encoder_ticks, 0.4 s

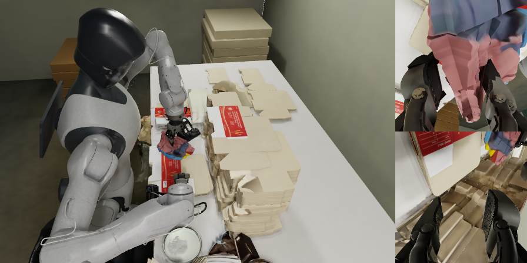R joints -131 -12 140 -124 -132 -21 -69, 280 -215 184, 5 81 -59, 3 59 81, 49. L joints 144 57 -157 -124 -25 28 -67, 276 88 130, 1 0 -100, -81 -59 -1, 44. Camera 254 -909 996, 9 77 -63, 99 -12 0
561,1916,3639,640,550,1814,1265,49,3688,2696,264,637,1760,2362,1288,44

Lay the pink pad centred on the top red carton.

561,1916,3639,640,550,1814,1265,50,3708,2830,273,716,1735,2341,1334,2
